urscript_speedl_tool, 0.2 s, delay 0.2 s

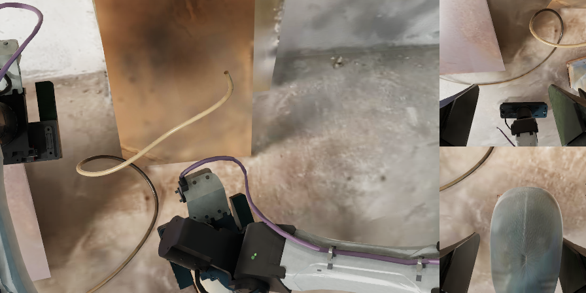R -18 947 302, -28 78 56, 91 2 42, 87. L -276 757 378, -5 89 45, 99 0 12, 87. Camera 1068, 0 89 46, 100 0 0

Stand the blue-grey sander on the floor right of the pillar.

speedl(in_tool([-0.002, 0.017, -0.005, -0.08, 0.00, -0.03]), a=5) # right
rq_move(121) # right
speedl(in_tool([0.000, 0.000, 0.000, 0.00, 0.00, 0.00]), a=5) # left
rq_move(0) # left
